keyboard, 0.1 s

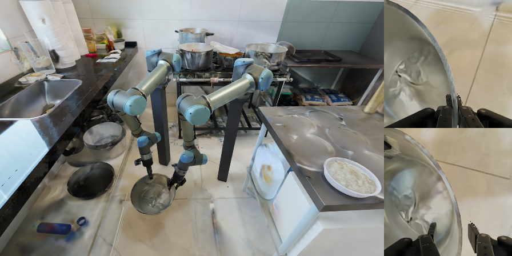R -113 1113 767, -33 94 -11, 88 34 32, 48. L -282 1115 860, 12 96 -25, -29 28 92, 6. Camera 1421, 1 60 80, 100 -2 0

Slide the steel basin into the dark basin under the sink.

L> x6
